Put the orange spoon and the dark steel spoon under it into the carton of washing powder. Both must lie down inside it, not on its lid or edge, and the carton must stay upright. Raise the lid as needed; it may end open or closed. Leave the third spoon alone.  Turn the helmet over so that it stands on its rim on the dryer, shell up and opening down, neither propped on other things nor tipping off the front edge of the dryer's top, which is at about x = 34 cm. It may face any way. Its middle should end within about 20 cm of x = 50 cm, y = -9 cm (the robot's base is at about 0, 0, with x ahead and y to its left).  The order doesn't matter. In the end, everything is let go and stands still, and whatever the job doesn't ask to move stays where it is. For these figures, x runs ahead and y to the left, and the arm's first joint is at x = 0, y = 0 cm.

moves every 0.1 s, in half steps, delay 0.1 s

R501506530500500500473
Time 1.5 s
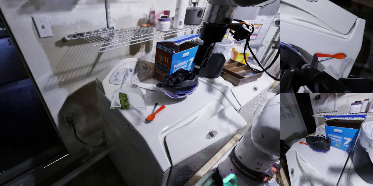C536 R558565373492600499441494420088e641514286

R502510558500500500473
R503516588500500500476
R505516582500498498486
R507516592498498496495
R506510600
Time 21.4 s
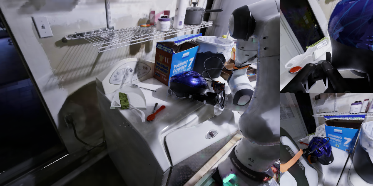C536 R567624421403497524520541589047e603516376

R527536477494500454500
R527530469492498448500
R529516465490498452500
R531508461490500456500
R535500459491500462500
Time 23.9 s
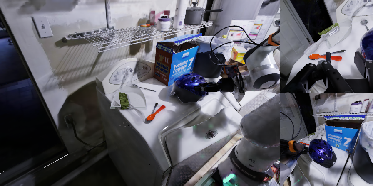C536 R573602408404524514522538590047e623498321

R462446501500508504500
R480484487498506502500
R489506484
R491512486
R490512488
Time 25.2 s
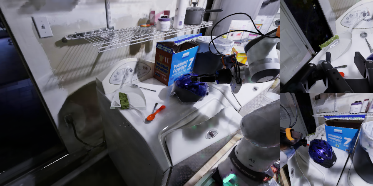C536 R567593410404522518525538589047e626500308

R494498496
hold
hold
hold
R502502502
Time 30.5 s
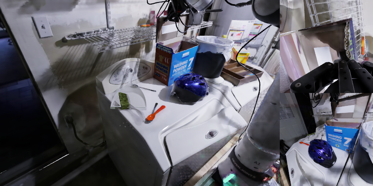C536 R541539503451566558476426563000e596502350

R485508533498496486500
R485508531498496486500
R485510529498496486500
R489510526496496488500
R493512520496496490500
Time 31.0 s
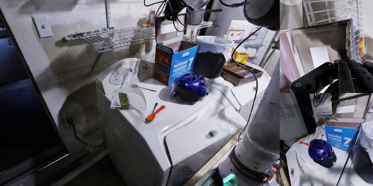C536 R538538507454567558472427562000e594503354

R497512518496498492500
R500512514496498492500
R502512514496498492500
R502512512496498492500
R502514512496498492500
R502514512496498494500
R502514512496498494500
R502514512496498494500
R502514512496498494500
R502514512496498494500
R504514512496498494500
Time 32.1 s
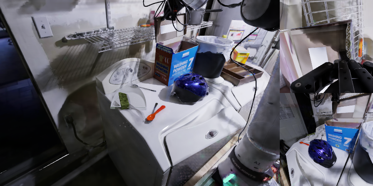C536 R537538508454568558470427562000e593504355

R504510510496500494500
R504506508
R504502506
R504500504
R504500502
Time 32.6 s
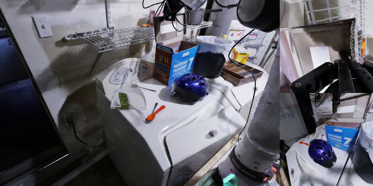C536 R537540509455569556468429563000e592505357

R506500502
R506500502
R506500502
R504500502
R504500500
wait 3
R501512472494496498538
R500526446488492496538
R499536420484490493535
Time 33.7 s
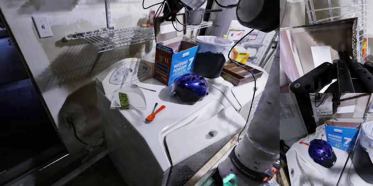C536 R537541508456571555467430564008e592505357

R499530426488492496525
R497532412488490498516
R494536398486488498507
R494542384482486495500
R493532404486490498500
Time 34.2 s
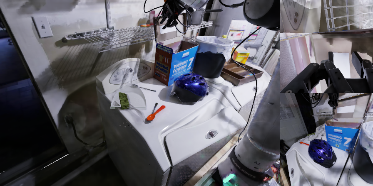C536 R537547499457577547461437568038e594503353

R494534400486490498500
R494538394486488498500
R494546384482486495500
R493534404488490498500
R494534400488490498500
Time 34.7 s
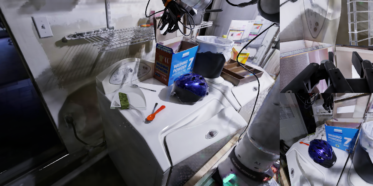C536 R536554486457583536455446571038e597500347

R494538394486488498500
R492546382482486495500
R493534404486488498500
R493534402488488498500
R494538396486488496500
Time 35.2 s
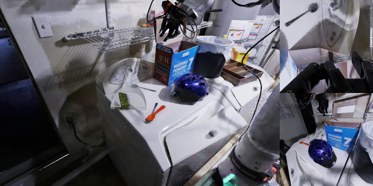C536 R536560473458587526449454573038e601498342

R492546384484488495500
R491536404488490498500
R491536402488488498500
R494538396486488498500
R494544386484486495500
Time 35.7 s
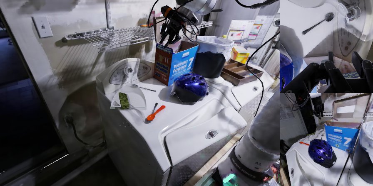C536 R535566460461590516444462573038e603497337

R495536404488488498500
R493538402488488498500
R494544398486488496500
R494552388484486495500
R493542408488490498500
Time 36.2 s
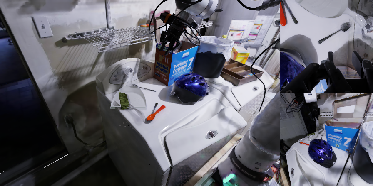C536 R535573447463593505438472573038e605497334

R495546408490490498500
R495552404488488496500
R496560396486488496500
R494568394486486496500
R496572396486486496500
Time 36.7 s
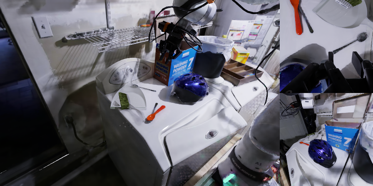C536 R534582435467594495433480572038e606496332

R496572400486486498500
R497576406486486498500
R497580410488486498500
R495580414488486500500
R493584418490486500500
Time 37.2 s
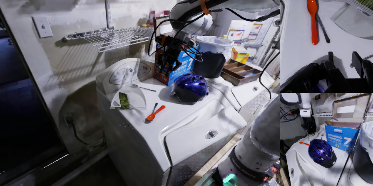C536 R534596422472595484429491570038e606496331

R491590424490486502500
R487594427490486504500
R486574445494488506500
R486576449496488506500
R486580449496488506500
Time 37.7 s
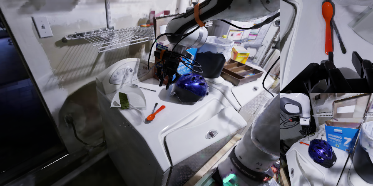C536 R534609412477594475426499567038e604497333

R486586447496488506500
R488578452496490506500
R487572462498492506500
R489562472500494508500
R489554476502494508500
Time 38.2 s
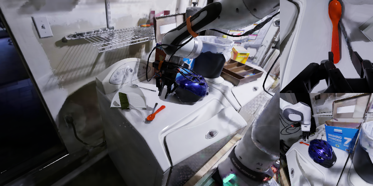C536 R534621407479593471424503565038e600498337

R491548478502494508500
R491542478502494508500
R491536478502494508500
R491534478504494508500
R493532478504494508500
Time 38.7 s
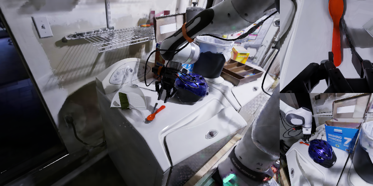C536 R534628407479593470424504564038e596499341

R493532476504494508500
R493528476502496506500
R493522478502496506500
R493518478502496508500
R493514480504496508500
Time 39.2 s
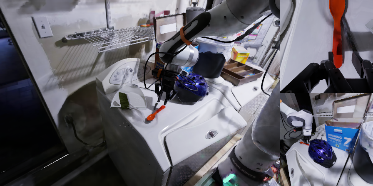C536 R534631406479593470423504564038e595499342

R493512480504494508500
R493510480504494508500
R493510478504494506500
R493510478504496506500
R495510478504496506500
R495510480504496506500
R495510478504496506500
R495510478502496506500
R495510478502496506500
R495510478502496506500
R495510478502496506500
R495510478502496506500
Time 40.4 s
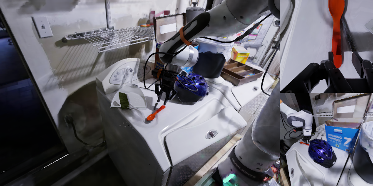C536 R533632406479593470423503564038e594499342

R497510482504496506500
R498506486504496504500
R500500490
R500496494
R500494496
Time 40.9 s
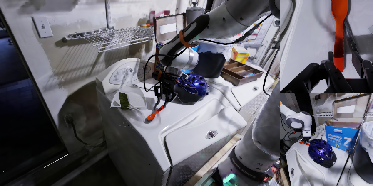C536 R533634404478593470422502563038e594499342

R500492496
R500492496
R500492496
R500492496
R500492496
R502498500
R506502502500502502500
R508506504
R510510508
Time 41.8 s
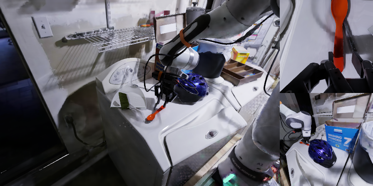C536 R533633404477593471422500563038e595499342

R512514512
R513514514
R513520514
R513524516
R511526514
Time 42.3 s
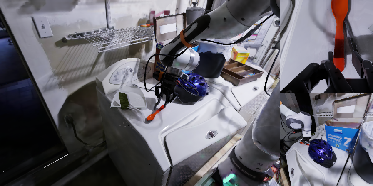C536 R533634404476593471422500563038e595499342

R510528512
R508530512
R508528512
R506526510
R506524510
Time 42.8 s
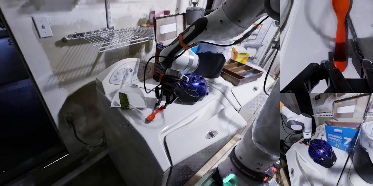C536 R534637405476593471422500563038e593500343

R506522510
R506522510
R506522510
R504522510
R504524510
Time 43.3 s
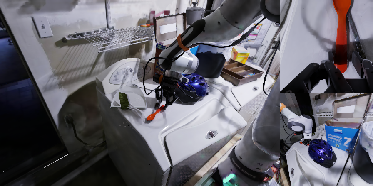C536 R534639405476593471422500563038e592500345

R504524508
R504524508
R504526508
R504530508
R506534508
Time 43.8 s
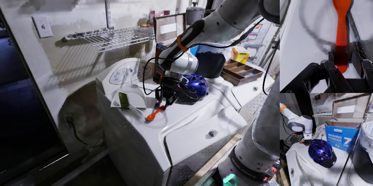C536 R534640405476593471423499563038e592501345

R500500500500500500500
hold
hold
hold
R500500500500500500462
R502500500500500500462
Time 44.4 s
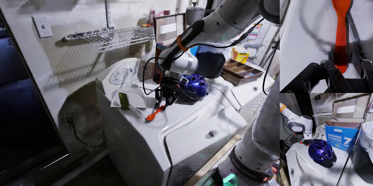C536 R534640405475593471422499563037e592501345

R502502500500500500466
R502502500500500500476
R502502500500500500478
R502502500500500500478
R502502500500500500478
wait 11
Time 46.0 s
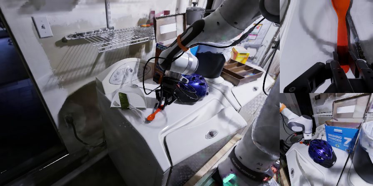C536 R534640405475593471422499563023e592500344

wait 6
R510484500
R520464501
R520420501
R518380501502500498490
R514344504504502498490
R512326508504506498490
R517322527506508496490
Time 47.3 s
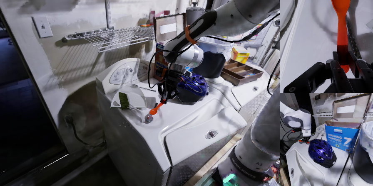C536 R536627406474593474422496562023e599498338

R522328543508510494490
R530338563510510494490
R533348575512510492490
R535354583512512492490
R537356587512512490490
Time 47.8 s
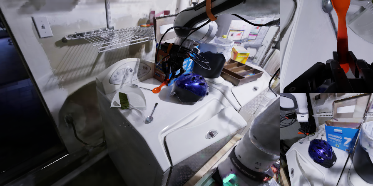C536 R539600414472594482424490564023e610496326

R537364593510512490490
R539370597510512490490
R540382607510512490490
R542396616510512490490
R540418615508512490490
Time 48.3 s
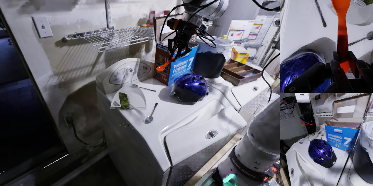C536 R545577431472596495427482566023e611496325

R536438611506510490490
R534450605504508488490
R523466577502504488490
R525470579502502490490
R527470583502502490490
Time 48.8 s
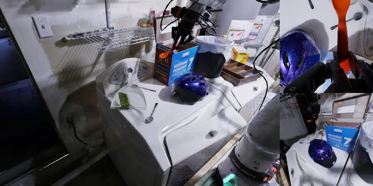C536 R551565449473596504431477569023e607497332

R535468595504504492490
R529472579502504492490
R527472581502502492490
R525470585504502494490
R527466595504502494490
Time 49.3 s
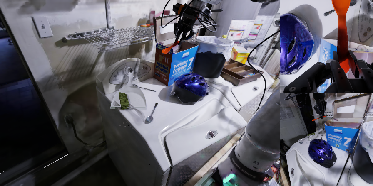C536 R557562463475596510432475569023e604498340

R521470581502502496490
R519472585502504496490
R519470589504504496490
R521468597504504496490
R515470581
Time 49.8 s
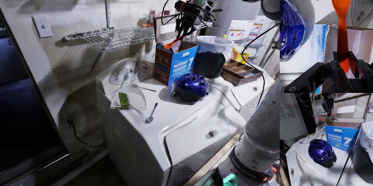C536 R562559477476596515434472570023e600501349

R517470583502502496490
R517470589504502496490
R519466597506502496490
R515470581
R515474585504502496490
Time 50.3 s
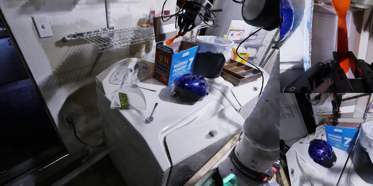C536 R567556491477595521435469570023e597505359

R517478589504502494490
R515478589504502494490
R515504583500502492490
R513526577496502490490
R508554554492500488490
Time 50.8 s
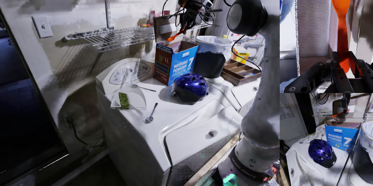C536 R573556505478595524437468570023e595512370

R501570534491498486490
R495572518489498486490
R494570506489498486490
R496570502489500484490
R500570498489500484490
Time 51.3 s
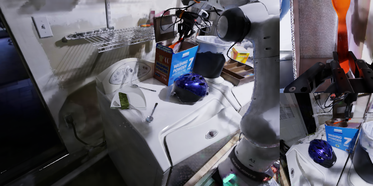C536 R575573509482597517435475572023e593519378

R500576496489500482490
R500580496489500482490
R498572496491500482490
R494572502493500484490
R492574508495500484490
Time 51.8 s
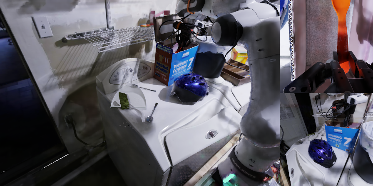C536 R576590508488599509434485574023e591524382

R492558510496500486490
R492556510498500486490
R492548510498500486490
R492542508498500486490
R492526506500500488490
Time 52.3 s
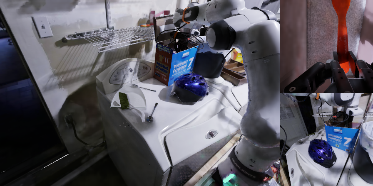C536 R575604509491599505433491574023e590528386

R492520506500500490490
R494514506500500490490
R494512504500500490490
R492510506502500490490
R492510506502500490490
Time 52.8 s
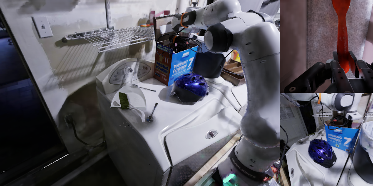C536 R576610509493600503433493574023e589531387

R492508504502500490490
R492508504500500490490
R492506504500500490490
R492500506502500490514
R490494506502500490512
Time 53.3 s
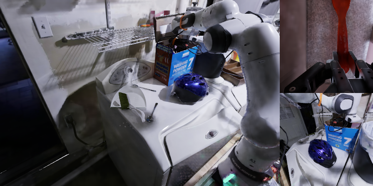C536 R576613508493600503433493574023e588532388

R490490506502500490512
R490488506502500492500
R492488506502500492500
R492488506502500492500
R492488506502500492500
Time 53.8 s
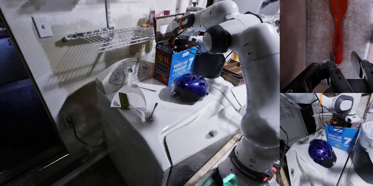C536 R576614508493600503433494574035e588532388

R492488506502500492500
R492488506502500492500
R492488506502500492500
R494488506502502494500
R498490506
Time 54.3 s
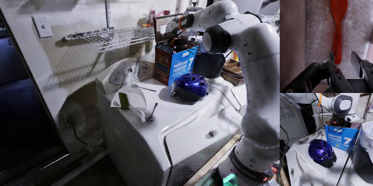C536 R575614509495600503432495573035e588532388

R502492504
R504494504
R504494504
R502494504
R502494504
R502494504
R502496504
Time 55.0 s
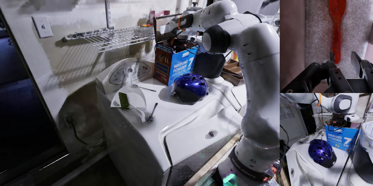C536 R574613509496600504432495573035e587532387

R500496502
R500496502
R500496502
R500496502
R502496502
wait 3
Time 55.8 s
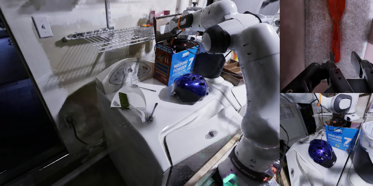C536 R575613509497600504433495574035e587532387

hold
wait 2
R500478500500504502500
R500452500502508502500
R500428498504512504500
R500410492504512506500
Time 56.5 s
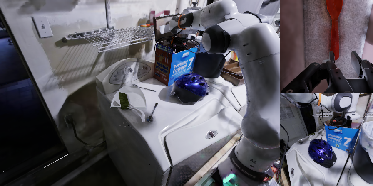C536 R575610510497600506435494576035e587531387

R503390482506508510500
R505374476506504512500
R503360474509502514500
R501352476511500516500
R491362466509498518500
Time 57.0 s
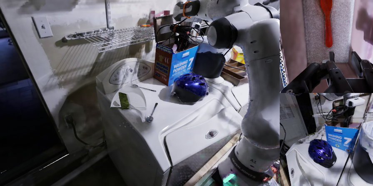C536 R576589511494599512438487578035e589525382

R484378455507496518500
R468426433499492516500
R455468412494486514500
R446500400490484512500
R444518392486480509500
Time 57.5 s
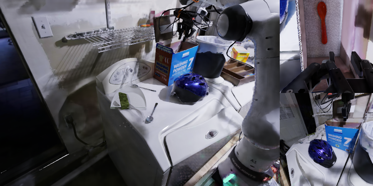C536 R573570504488598516438480576035e592516374

R446522386486480507500
R450522382486478507500
R465514403490480506500
R468512399490480506500
R466514395490480506500
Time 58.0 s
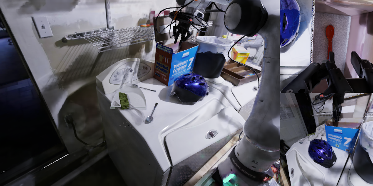C536 R565572491485599508434484573035e591511367

R460516387488478506500
R467514403490480506500
R465514401490480506500
R464516397490478506500
R460518387488476504500
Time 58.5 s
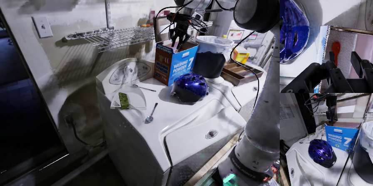C536 R558574478484599501429488569035e593506359

R467514405490480504500
R465512403490480504500
R466514397490480504500
R462516389490478504500
R469514405492480504500
